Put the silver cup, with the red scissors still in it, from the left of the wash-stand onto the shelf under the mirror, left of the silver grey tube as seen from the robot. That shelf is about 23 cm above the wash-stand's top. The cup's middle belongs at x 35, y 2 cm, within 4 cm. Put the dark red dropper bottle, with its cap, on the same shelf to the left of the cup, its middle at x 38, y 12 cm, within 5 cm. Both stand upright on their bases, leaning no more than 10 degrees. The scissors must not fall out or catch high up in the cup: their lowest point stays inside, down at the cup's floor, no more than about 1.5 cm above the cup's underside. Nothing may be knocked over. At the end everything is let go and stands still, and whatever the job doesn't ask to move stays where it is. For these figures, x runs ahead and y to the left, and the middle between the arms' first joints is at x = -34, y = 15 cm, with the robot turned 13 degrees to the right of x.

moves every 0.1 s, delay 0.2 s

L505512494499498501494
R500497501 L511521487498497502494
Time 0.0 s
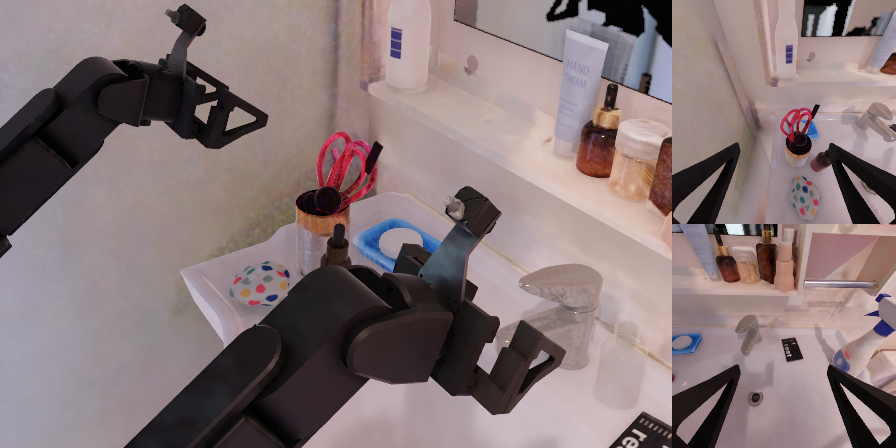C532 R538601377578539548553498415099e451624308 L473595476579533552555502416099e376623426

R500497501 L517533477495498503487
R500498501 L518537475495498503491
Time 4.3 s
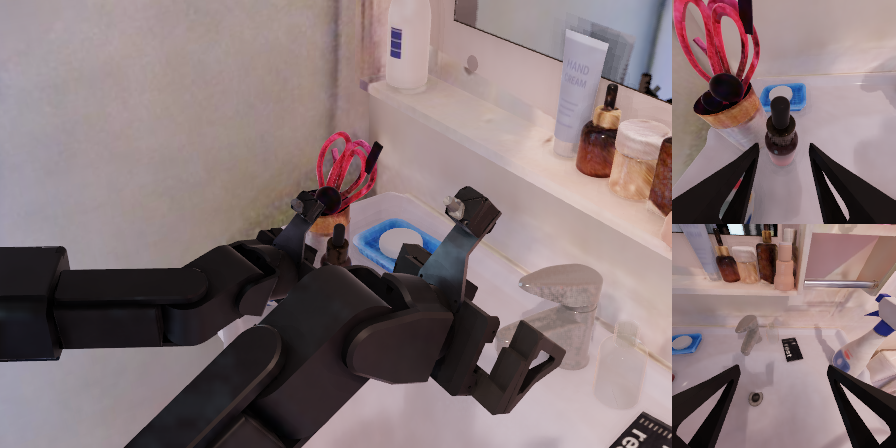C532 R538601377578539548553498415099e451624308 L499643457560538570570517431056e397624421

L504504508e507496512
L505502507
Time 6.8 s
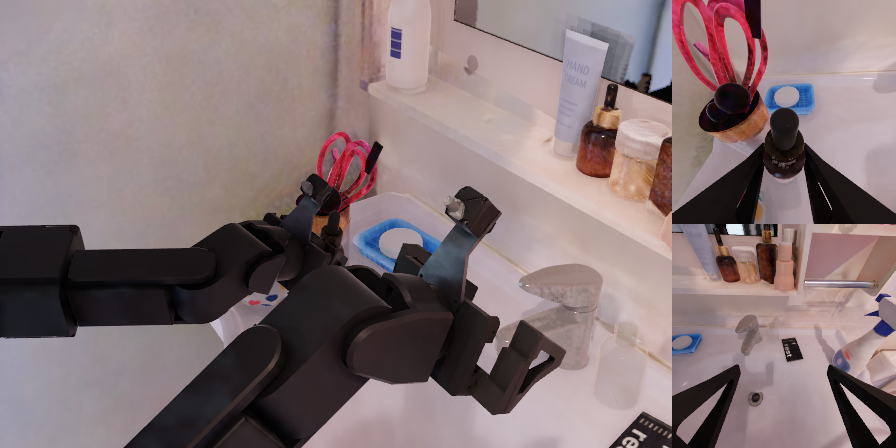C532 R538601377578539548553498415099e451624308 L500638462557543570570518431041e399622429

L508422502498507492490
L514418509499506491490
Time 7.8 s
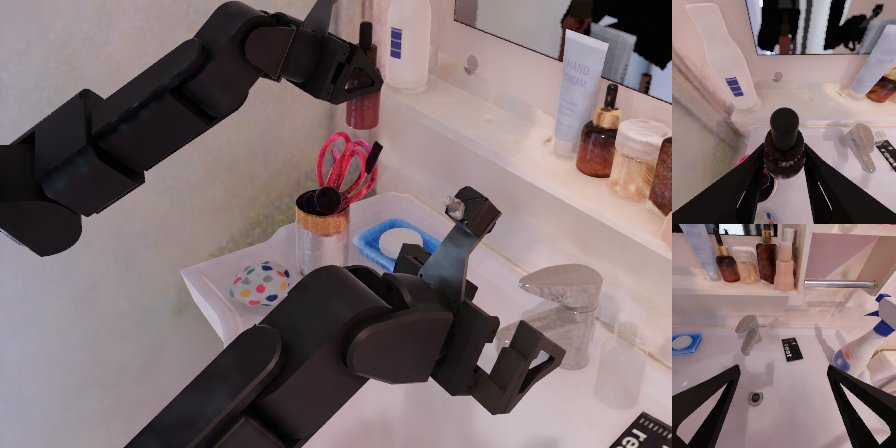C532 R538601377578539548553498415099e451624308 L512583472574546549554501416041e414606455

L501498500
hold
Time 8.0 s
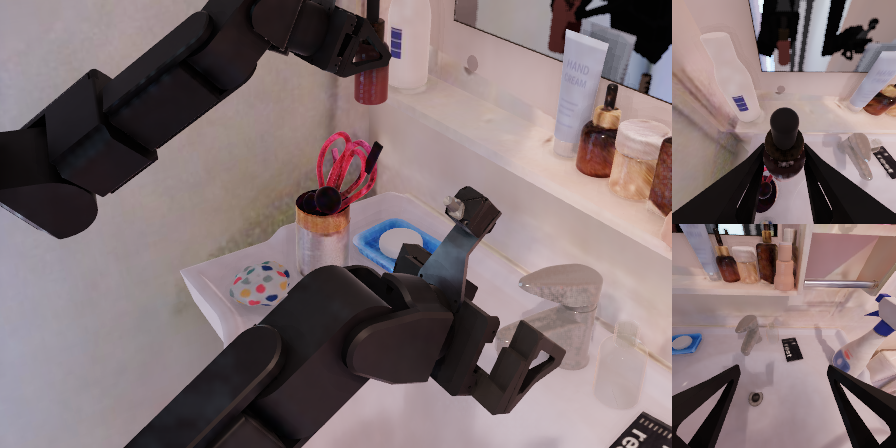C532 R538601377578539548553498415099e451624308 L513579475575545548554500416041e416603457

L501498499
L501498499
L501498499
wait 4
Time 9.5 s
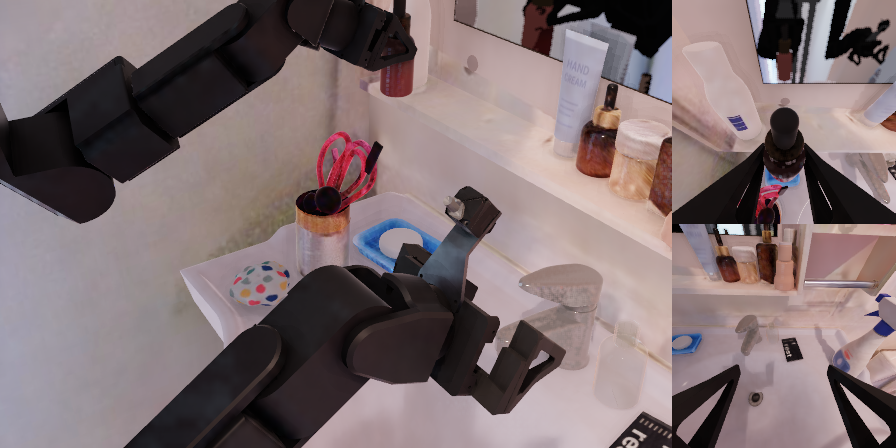C532 R538601377578539548553498415099e451624308 L523579483575544550555501416041e421599459

L526500513
L521502509
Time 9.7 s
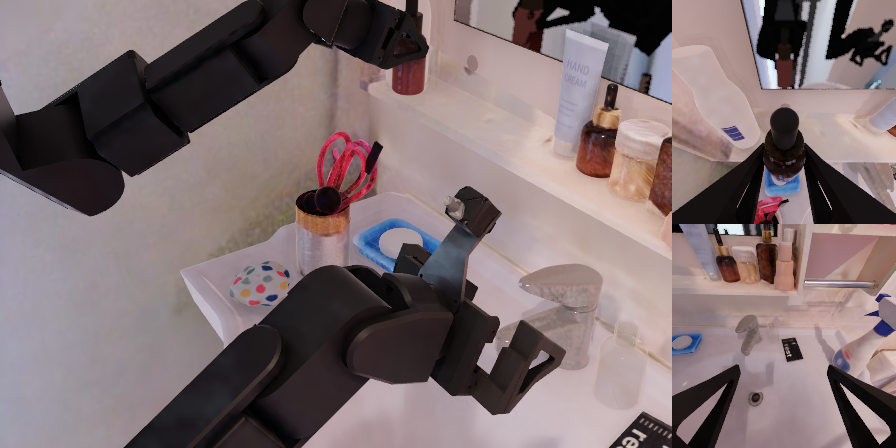C532 R538601377578539548553498415099e451624308 L527580486575544550555501416041e424597460

L517507507
L516508504
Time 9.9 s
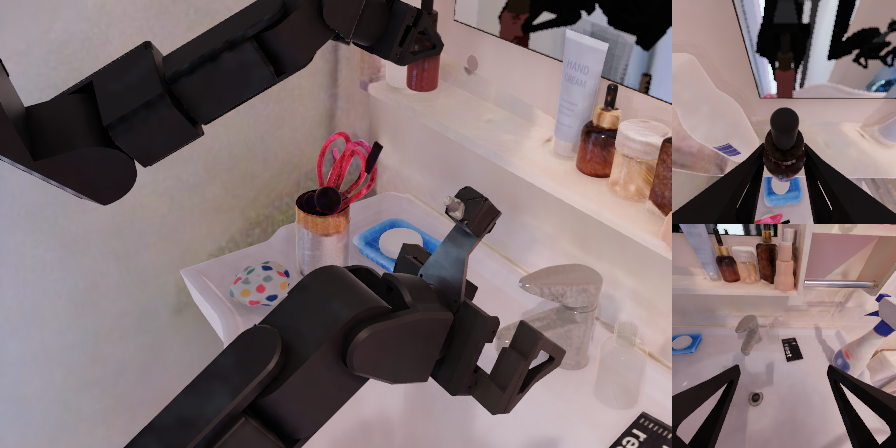C532 R538601377578539548553498415099e451624308 L531580489575544550555501417041e427594460

L514505503
L511499500
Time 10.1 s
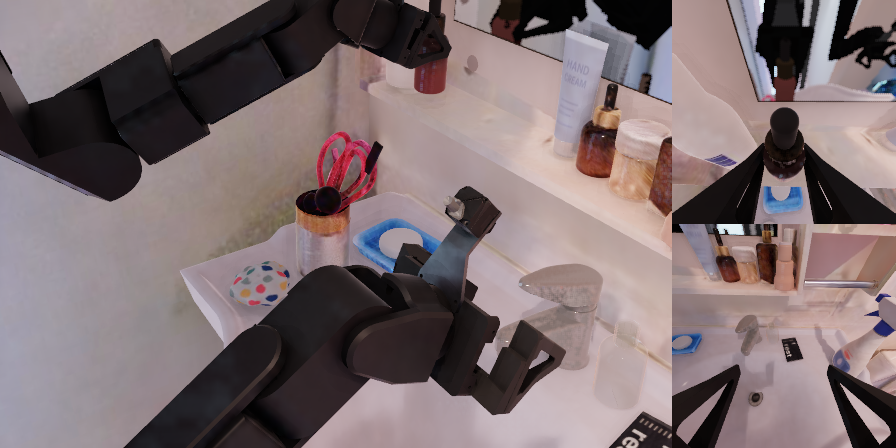C532 R538601377578539548553498415099e451624308 L534583491574544550555502417041e428593460

L508498498
L507499497
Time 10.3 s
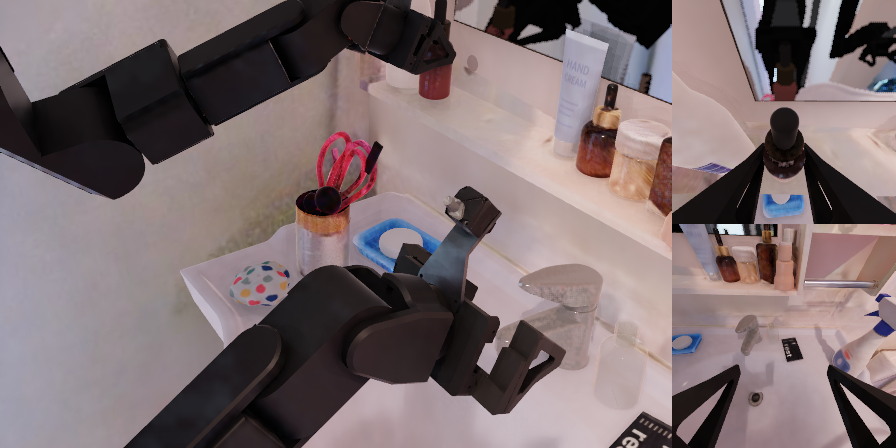C532 R538601377578539548553498415099e451624308 L535584492574545550555502417041e429593460

L507502496
L507503496
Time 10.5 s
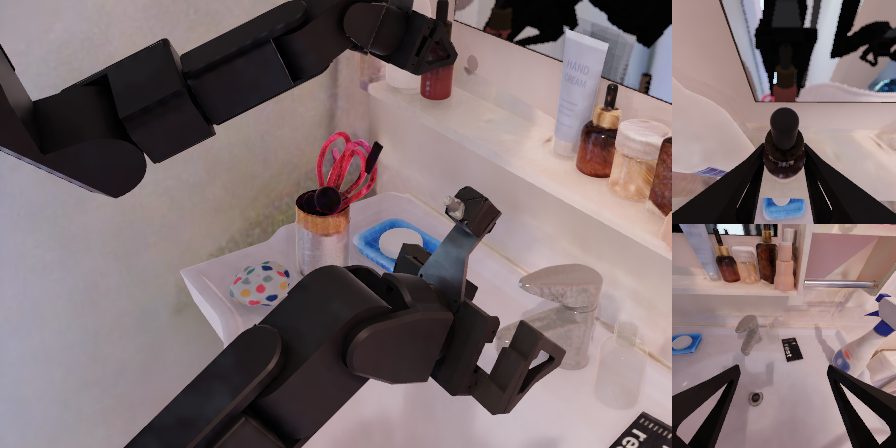C532 R538601377578539548553498415099e451624308 L536585493574545550555502417041e429592460

L507504496
L506504496
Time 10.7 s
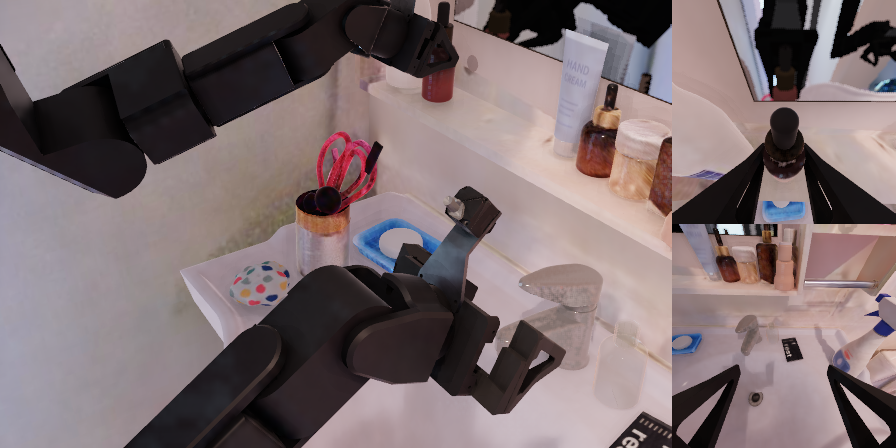C532 R538601377578539548553498415099e451624308 L536586493574545550555502417041e429592460

L505502496
L504502495
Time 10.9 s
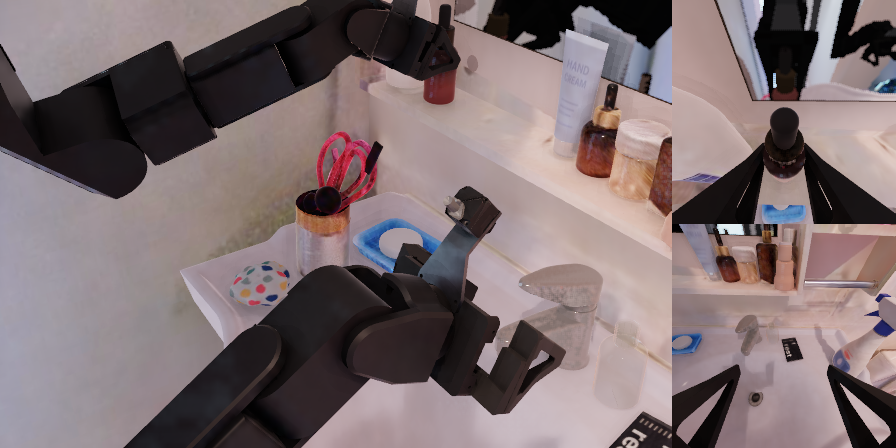C532 R538601377578539548553498415099e451624308 L537587494574544550555502417041e429593460

L504502495
L504502495
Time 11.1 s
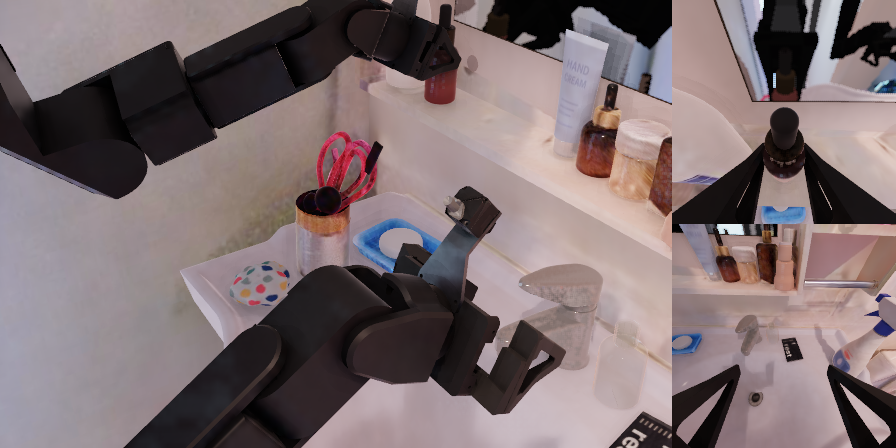C532 R538601377578539548553498415099e451624308 L537587494575544550555501417041e430592460

L504502495
L503502496
L502501497
L501501498
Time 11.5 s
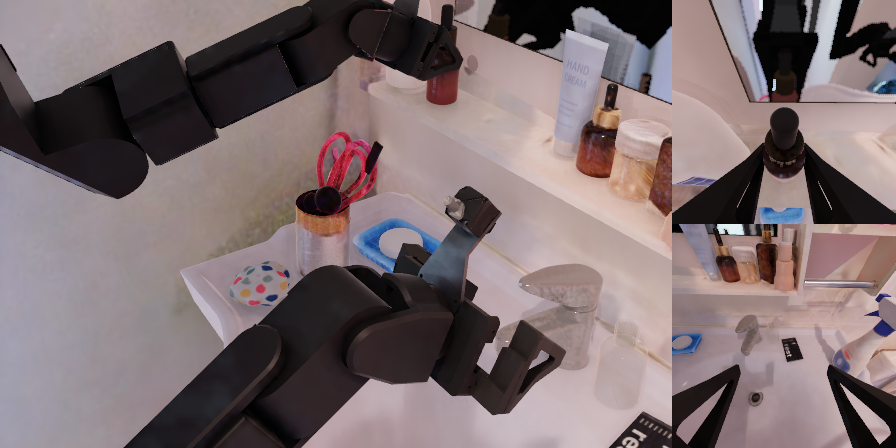C532 R538601377578539548553498415099e451624308 L538587493575544550555501416041e430592459

L501501498
hold
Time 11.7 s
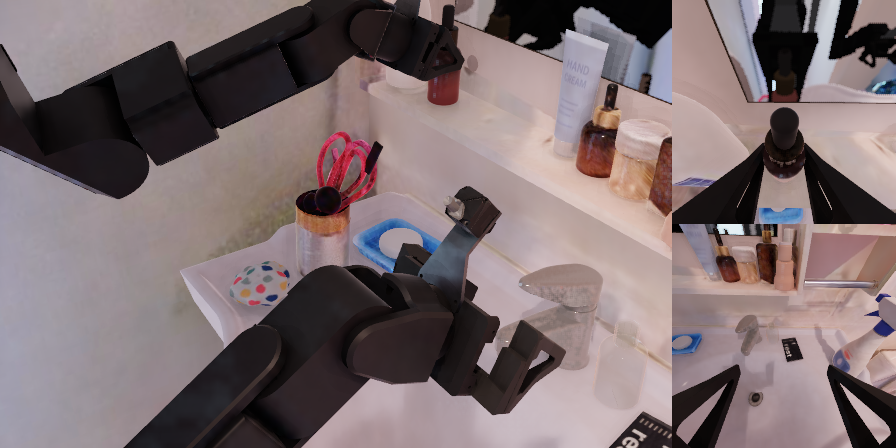C532 R538601377578539548553498415099e451624308 L538587493575544549555500416041e430592459

hold
hold
hold
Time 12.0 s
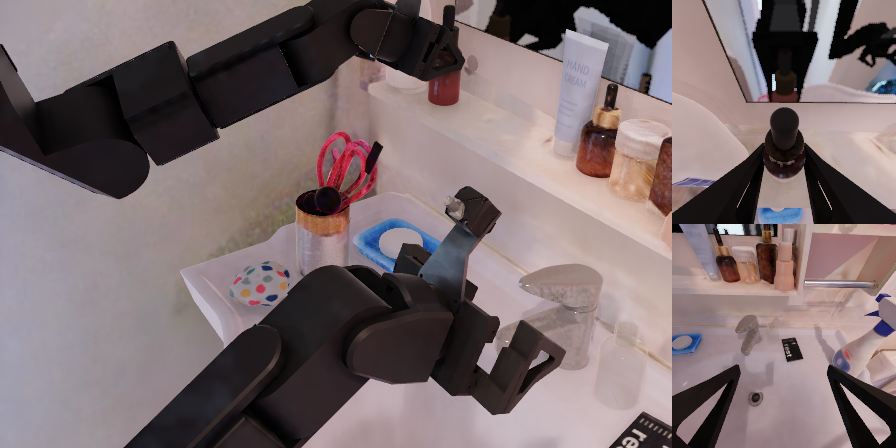C532 R538601377578539548553498415099e451624308 L538587493575544549555500416041e430592459

L500501500500500500520
L500501500500500500520
L500501500500500500519
hold
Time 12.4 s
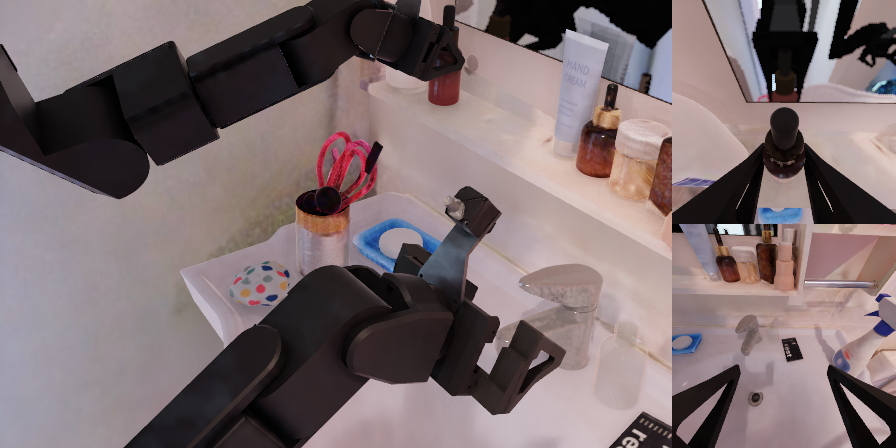C532 R538601377578539548553498415099e451624308 L538587493575544549555500416048e430592459

L499498501
hold
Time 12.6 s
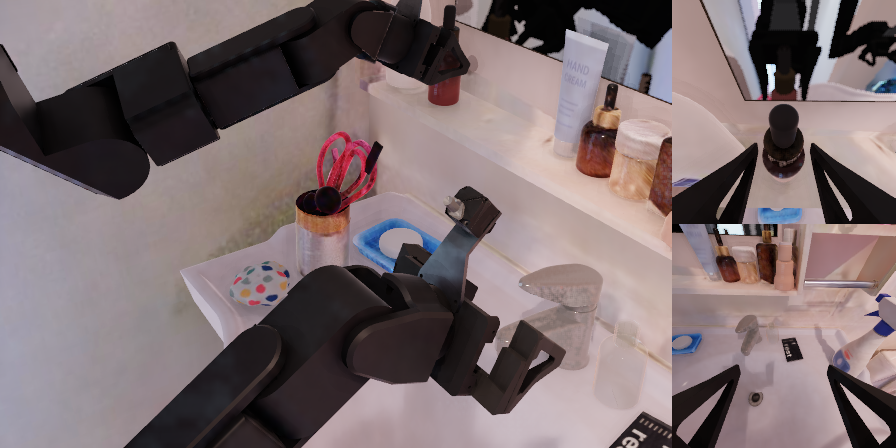C532 R538601377578539548553498415099e451624308 L538587492575545549555500416059e430592459

L499498501
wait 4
L489498494
L478496487
L470496479
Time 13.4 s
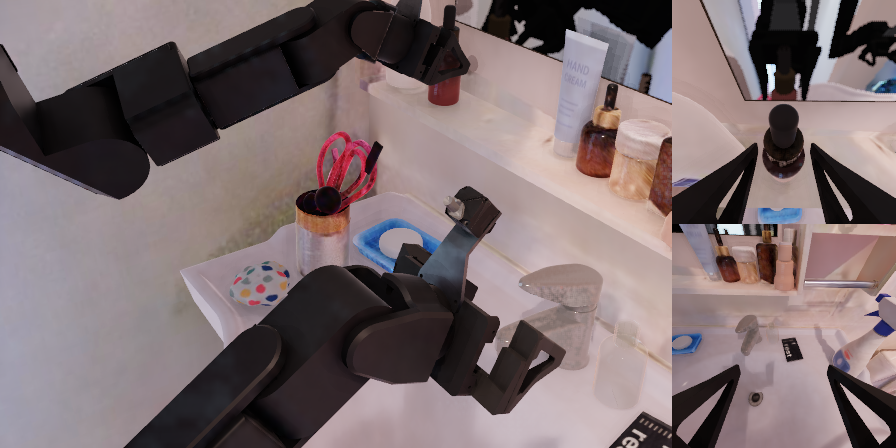C532 R538601377578539548553498415099e451624308 L538587492575545549555500416059e430593459

L465502481
L466500484502499500500
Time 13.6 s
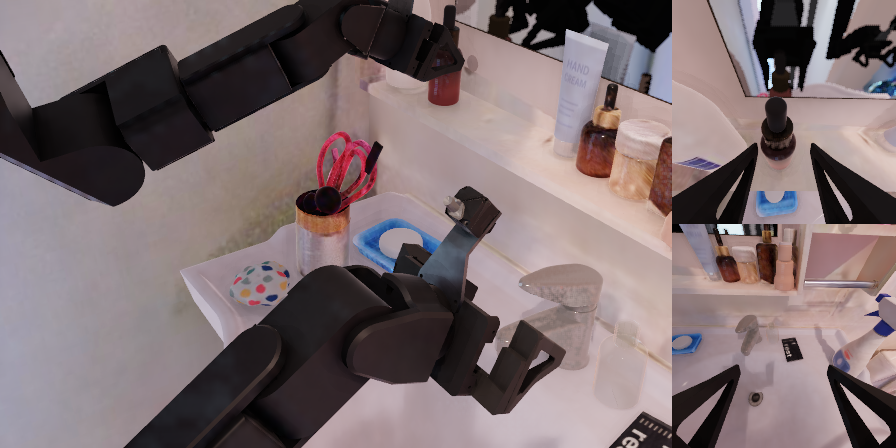C532 R538601377578539548553498415099e451624308 L534585488575545548554499416059e428595458

L469504486502497499509
L471511485503497497509
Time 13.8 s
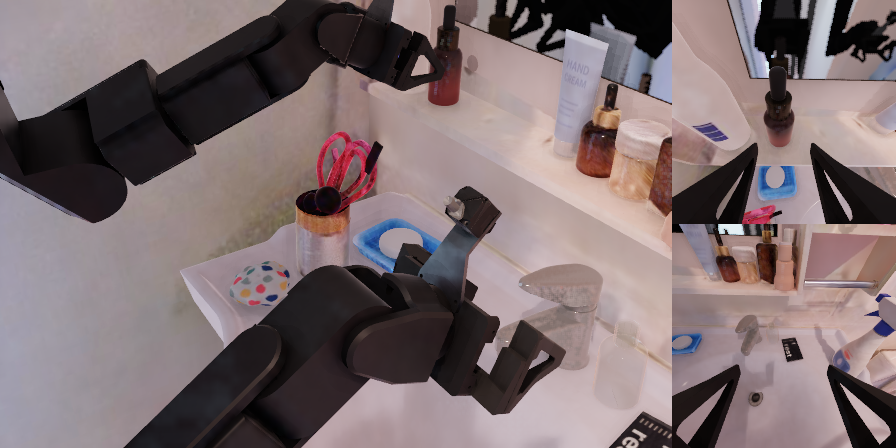C532 R538601377578539548553498415099e451624308 L528586484575545549555499416059e423599457

L469522485502496499506
L470529487502495500511
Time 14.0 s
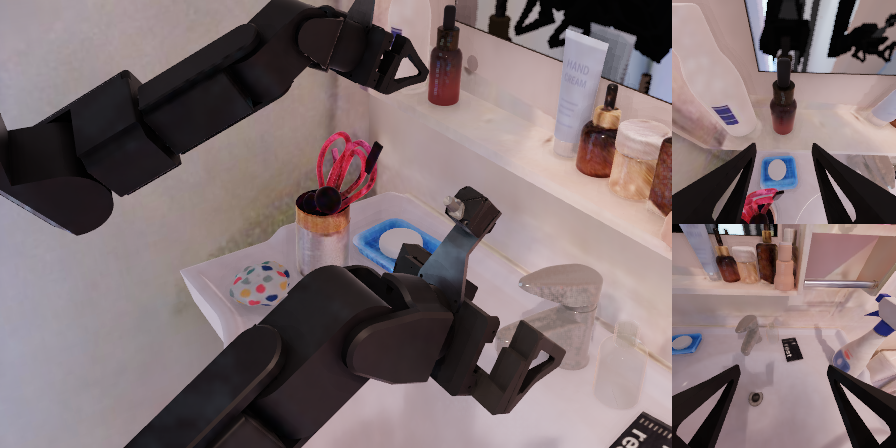C532 R538601377578539548553498415099e451624308 L522586482574543551557499418064e419603455

L474527489502495499511
L475528490502495499506
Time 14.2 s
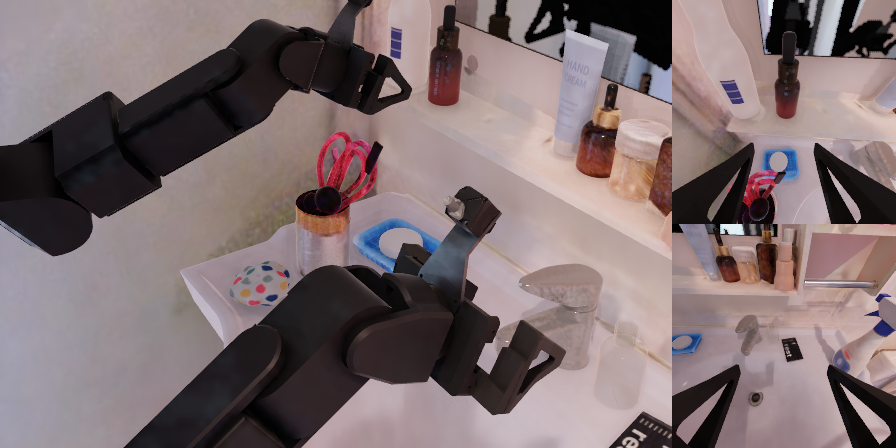C532 R538601377578539548553498415099e451624308 L517591479573542554560500420069e414607452

L476530488502495499510
L476532486502495499510
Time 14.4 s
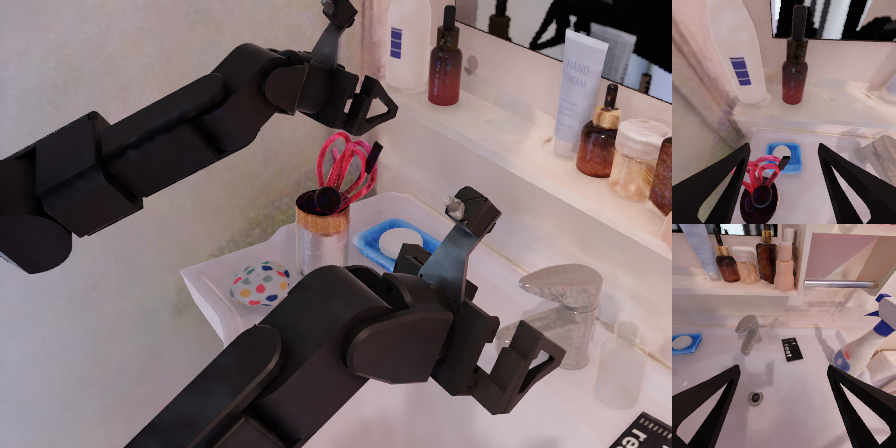C532 R538601377578539548553498415099e451624308 L512596477571540558564500423076e410611449

L477531486501495499506e477518472
L480532485500495499509e480517469
